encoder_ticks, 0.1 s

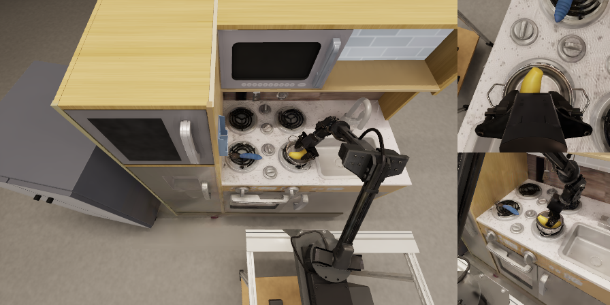R joints -11 37 2 23 65 -133, 347 -16 55, -14 37 -92, 95 31 -2, 40. Camera 6 250 767, 44 -1 -90, -3 -100 0
1919,2468,2068,2311,2785,539,40

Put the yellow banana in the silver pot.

1918,2473,2068,2318,2777,536,41
